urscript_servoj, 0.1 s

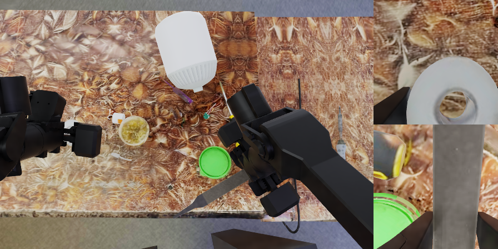R joints 11 88 55 -58 0 82, 241 -182 62, -2 0 -100, -95 -32 2, 21. L joints -4 102 67 -31 7 14, 401 177 71, 39 -15 -91, -34 -94 2, 46. Camera 172 -36 636, 33 -7 -94, -20 -98 0
servoj([0.1874, 1.5331, 0.9582, -1.0088, -0.0030, 1.4375]) # right
rq_move(194) # right
servoj([-0.0785, 1.7758, 1.1632, -0.5450, 0.1214, 0.2378]) # left
rq_move(118) # left

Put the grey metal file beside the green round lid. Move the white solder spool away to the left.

servoj([0.4108, 1.5912, 1.0112, -0.9940, -0.0142, 1.9587]) # right
rq_move(255) # right
servoj([-0.0492, 1.8330, 1.0977, -0.4276, 0.1183, 0.2742]) # left
rq_move(142) # left
